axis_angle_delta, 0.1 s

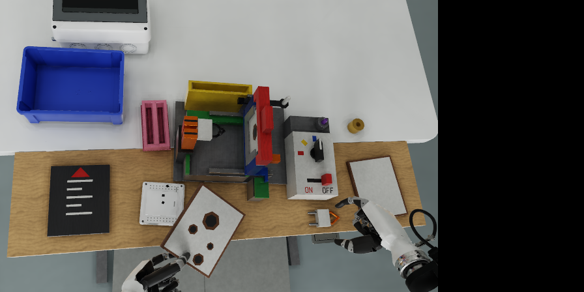R 213 -174 45, 13 85 -50, 99 -14 2, 63, tips -116 103 153, -126 183 162, -106 114 121, -122 112 104, -143 110 95. L 166 141 55, 69 -72 -5, 16 23 -96, 9, tips 48 119 186, 51 165 196, 52 125 145, 71 129 131, 93 133 126. Camera 153 203 774, 29 -17 -94, -4 -98 17

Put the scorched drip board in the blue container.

right gripper: 6.8; index: 0.0 0.0 0.0; ring: 0.0 0.0 0.0
left position: 0.7 1.3 0.5; rotation: 0.44 -0.17 -0.88 10.1; gripper: 0.0; thumb: 0.0 0.0 0.0; index: 0.0 0.0 0.0
